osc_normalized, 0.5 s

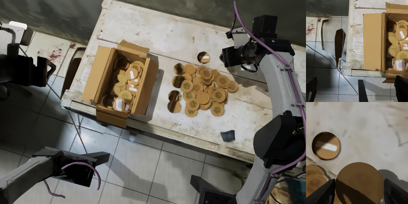R 543 -198 78, 32 24 -92, 49 -87 -6, 53. L 273 354 311, 48 0 -88, 0 -100 1, 90. Camera 148 3 787, 20 6 -98, 24 -97 -1

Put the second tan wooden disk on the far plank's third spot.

[-0.011, 0.001, -0.256, 0.006, 0.006, 0.003, -0.09, 0.000, 0.000, 0.000, 0.000, 0.000, 0.000, -1.00]
